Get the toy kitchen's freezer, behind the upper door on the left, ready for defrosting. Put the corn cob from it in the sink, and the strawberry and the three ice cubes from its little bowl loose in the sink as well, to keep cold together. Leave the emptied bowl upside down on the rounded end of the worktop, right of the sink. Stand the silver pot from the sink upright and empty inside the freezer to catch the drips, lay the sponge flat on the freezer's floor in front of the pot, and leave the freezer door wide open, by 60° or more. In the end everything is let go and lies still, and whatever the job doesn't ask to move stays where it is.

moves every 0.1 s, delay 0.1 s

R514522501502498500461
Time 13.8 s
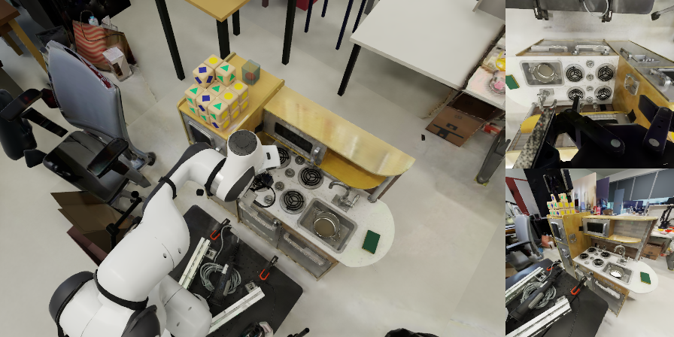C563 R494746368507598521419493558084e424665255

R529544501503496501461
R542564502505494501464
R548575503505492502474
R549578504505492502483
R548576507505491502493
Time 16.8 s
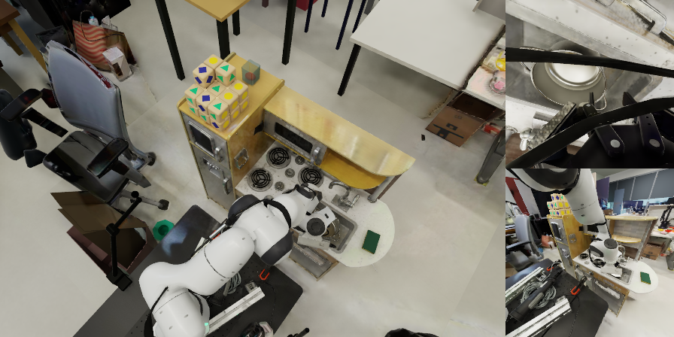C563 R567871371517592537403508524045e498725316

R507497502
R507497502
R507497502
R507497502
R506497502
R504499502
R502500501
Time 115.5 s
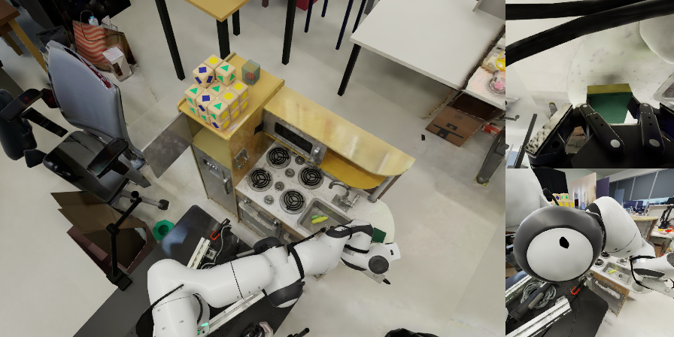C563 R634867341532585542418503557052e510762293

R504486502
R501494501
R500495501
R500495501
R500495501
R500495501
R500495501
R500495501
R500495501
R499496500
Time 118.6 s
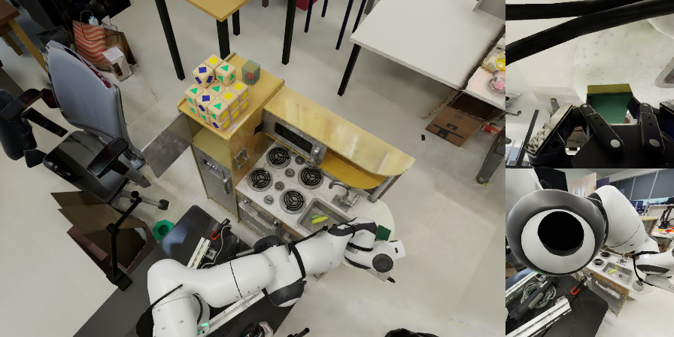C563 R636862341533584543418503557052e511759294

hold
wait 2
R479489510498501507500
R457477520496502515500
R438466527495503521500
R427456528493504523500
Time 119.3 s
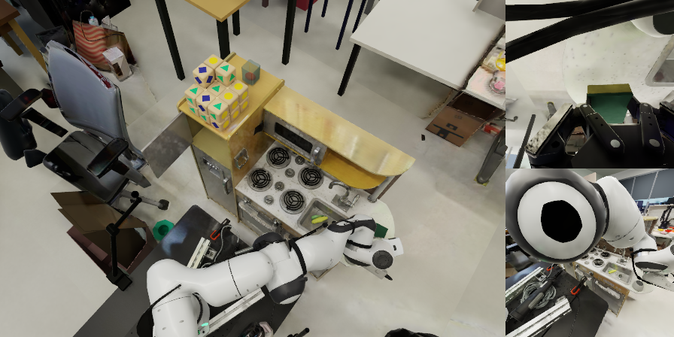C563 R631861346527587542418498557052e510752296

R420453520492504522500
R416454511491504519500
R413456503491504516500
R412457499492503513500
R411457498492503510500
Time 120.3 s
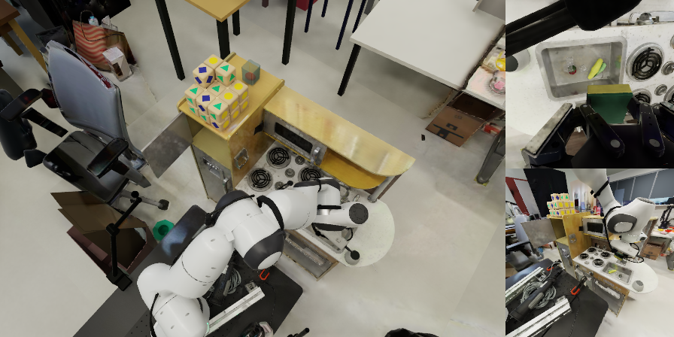C563 R574831361496596528424479562052e488698308

R423457504495503502500
R423459506495502501500
R424463508495502499500
R425466510496502498500
R426471512497502496500
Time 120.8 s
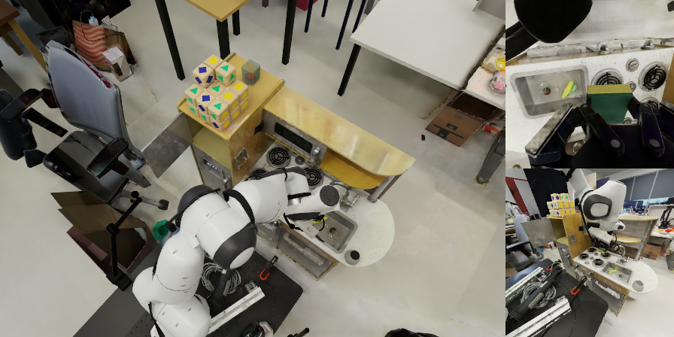C563 R542817364490597520426479564052e469680304

R427474514497502494500
R428478515498502492500
R428480518499502491500
R428483520500501490500
R429484522500501490500
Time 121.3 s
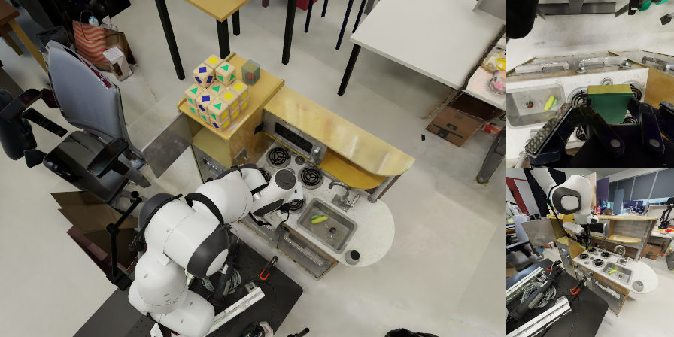C563 R510812369494599514424487564052e453670297

R429485524501501490500
R429485527502501491500
R429485528502502491500
R429485530502502491500
R429485532503502491500
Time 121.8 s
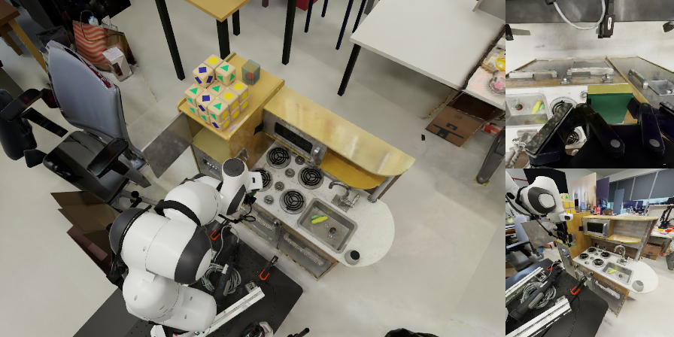C563 R479810375504599509422498562052e444666290

R428486534503501492500
R431491542504501491500
R435495550504502490500
R450504566506503488500
R462514582509503486500
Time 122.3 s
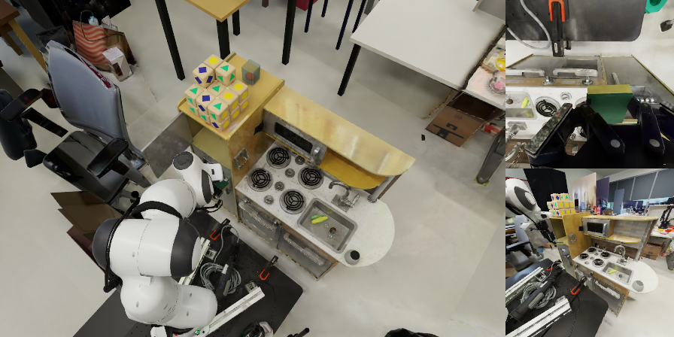C563 R450807383516598512421505561052e438666291

R478526596511504485500
R488536604512504485500
R498540608513504486500
R503542611514505487500
R515538611515506491500
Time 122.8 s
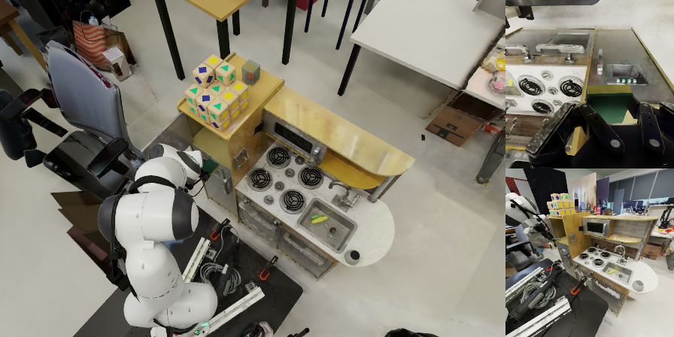C563 R441814408532591525423510563052e434675310

R523534610516507495500
R526528597514506499500e500559559
R525525585513505501500e505553549
R515524563510503502500
R508524546507501502500
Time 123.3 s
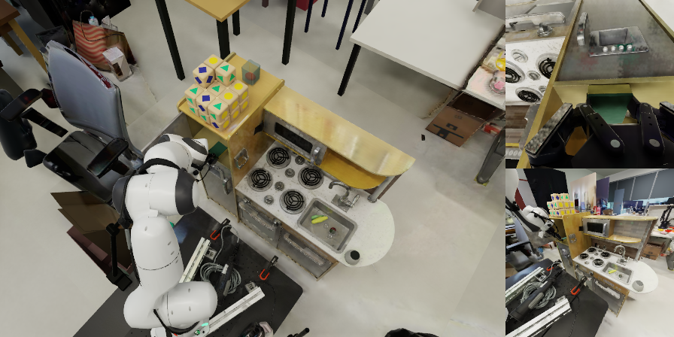C563 R449824435539586533429505570052e432690329

R501519533505500501500
R498513527504500501500
R497507524504500501500
R497504523504499501500
R497503521504499501500
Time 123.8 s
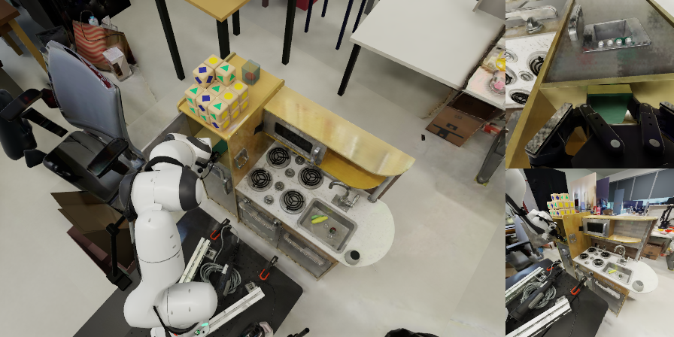C563 R451828439539585535430503571052e432695333

R497504521504499501500
R498504520504500501500
R498504520503500501500
R498504520503499501500
R498504520503499501500
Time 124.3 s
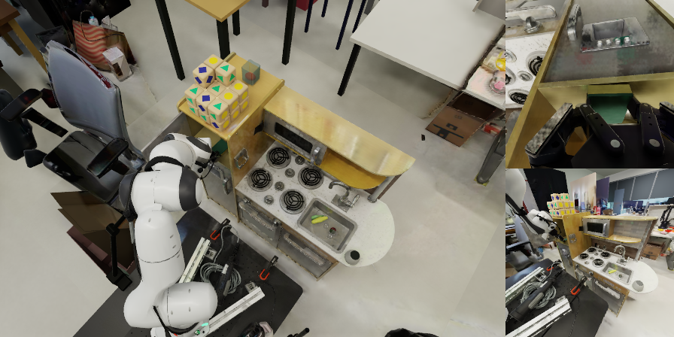C563 R451828440539585535430503571052e432696333

R498504520503499501500
R498504520503499501500
R498504520503499501500
R499504518
R500503515
R501501510
R501500507
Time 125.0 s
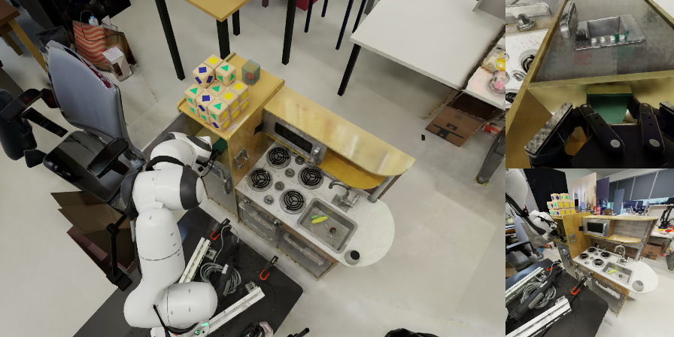C563 R450829443538585537429501571052e432698335

R501499505
R501499504
R501499504
R501499504
R501499504
R500499504
R500499504
R500499503
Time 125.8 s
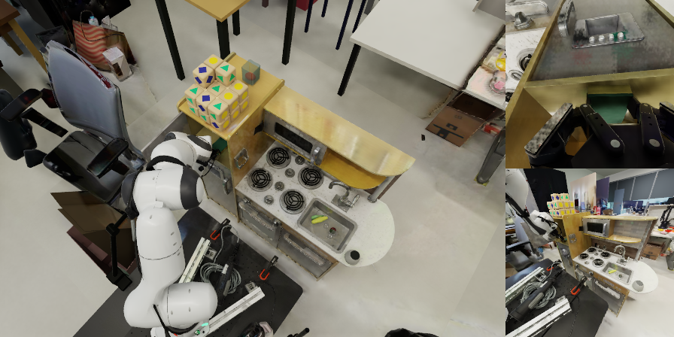C563 R450829444538585537429501570052e432698335

hold
hold
hold
R500499500501501500524
R500500500500501500524
R500500500500500499521
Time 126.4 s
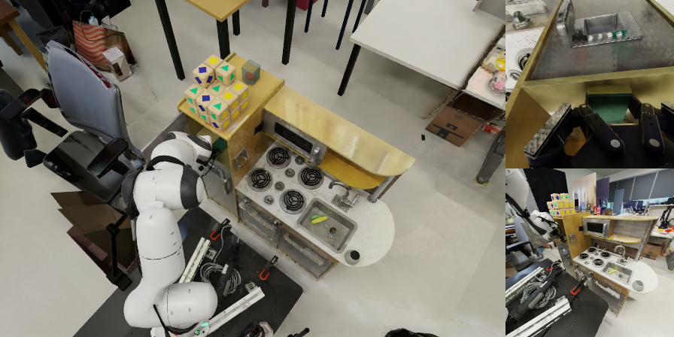C563 R450829445538585538429500571059e432699336

R500500500500500499512
hold
hold
hold
hold
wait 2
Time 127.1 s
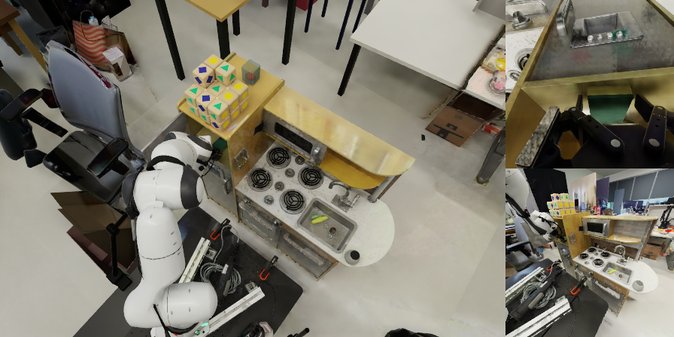C563 R450829445538585538429500571076e432699336

hold
hold
hold
hold
R494477488501500498500
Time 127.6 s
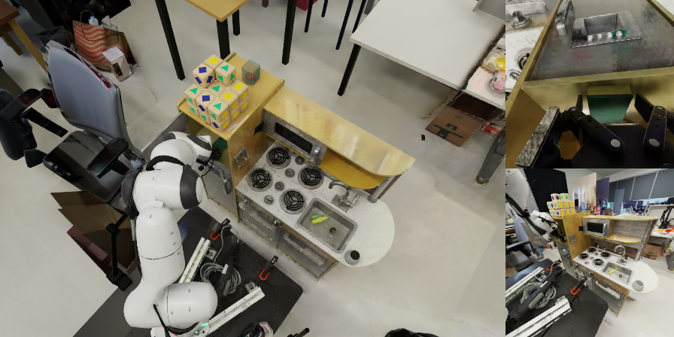C563 R450829445538584538429500571076e432698335

R488455476502501497500
R485440456506502491500
R485432436509504486500
R486432420512505482500
R486435411513506481500
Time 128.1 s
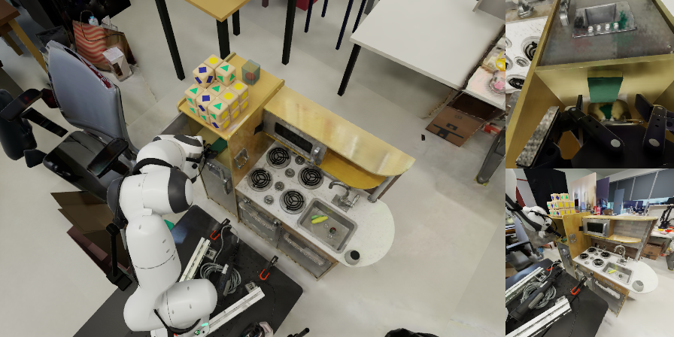C563 R446816440547576545430502571076e427690328

R492454428509505487500
R498472448504503494500
R505486467
R510494480
R509497485
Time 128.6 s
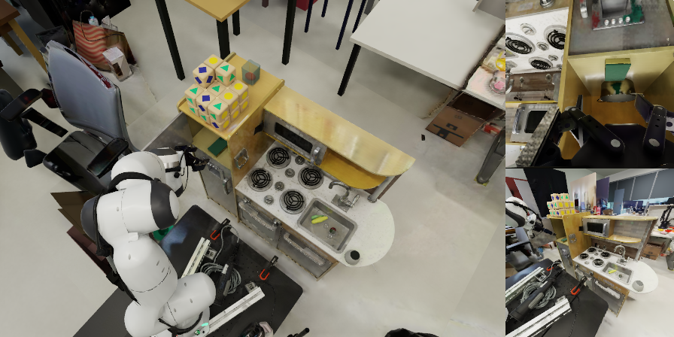C563 R441802423558564550433503574076e422677312

R505498487
R502498488
R502498488
R502498488
R502498488
R502498488
R502498488
R502497489
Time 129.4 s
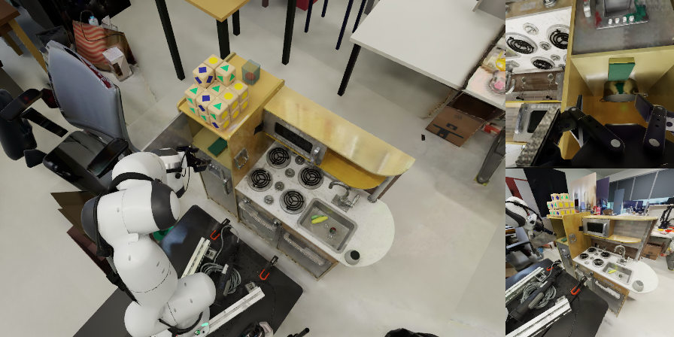C563 R443803422559564549433504574076e423677312

R501496492
R501497495
R500498498
hold
hold
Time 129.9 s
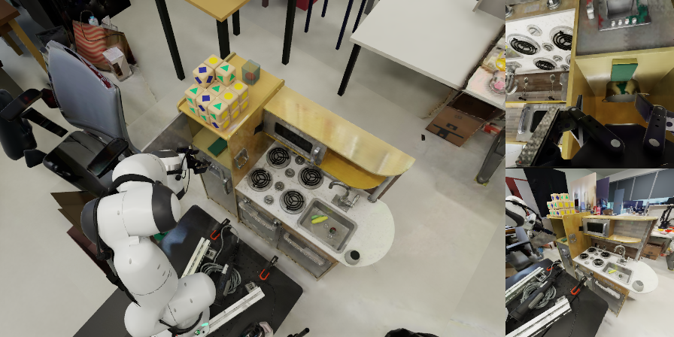C563 R443802420559564549434504575076e423675310

hold
hold
hold
hold
hold
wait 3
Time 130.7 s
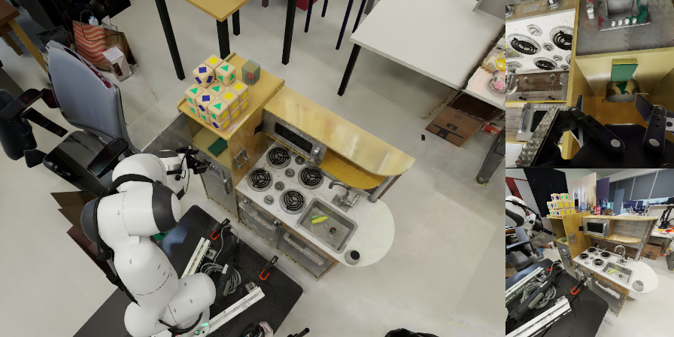C563 R443802420559564549434504575076e423675310

hold
hold
hold
hold
hold
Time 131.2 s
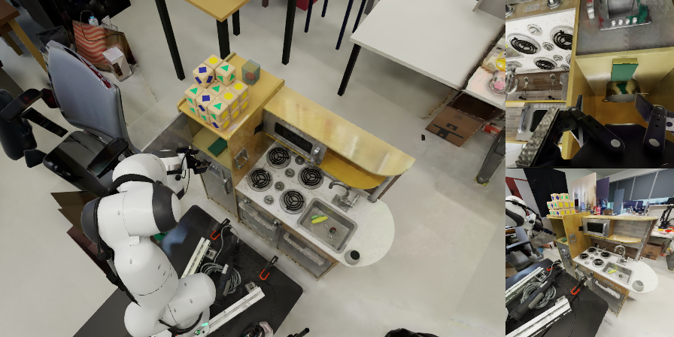C563 R443802420559564549433504575076e424675310

done
